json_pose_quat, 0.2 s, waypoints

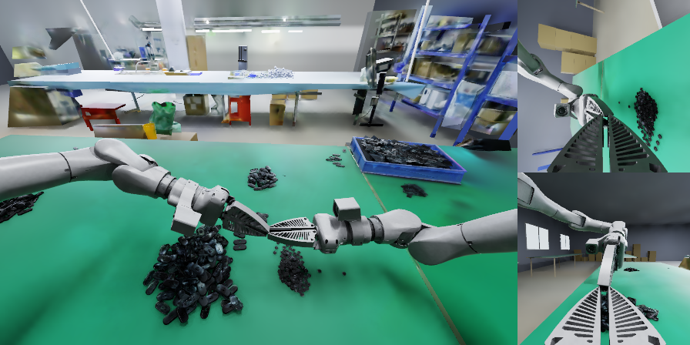R 247 -10 176, -5 100 -1, 100 5 0, 11. L 246 15 188, -15 -90 -40, -2 41 -91, 7. Base. Camera -118 23 593, 84 1 -54, 1 -100 0
{"right": {"position": [0.247, -0.010, 0.176], "rotation": [0.511, -0.491, -0.513, -0.484], "gripper": 0.011}, "left": {"position": [0.246, 0.015, 0.188], "rotation": [0.066, -0.032, -0.837, 0.543], "gripper": 0.007}, "base": [0.000, 0.000, 0.000]}

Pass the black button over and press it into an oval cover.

{"right": {"position": [0.247, -0.011, 0.175], "gripper": 0.014}, "left": {"position": [0.246, 0.015, 0.189], "rotation": [0.067, -0.031, -0.836, 0.544], "gripper": 0.004}}
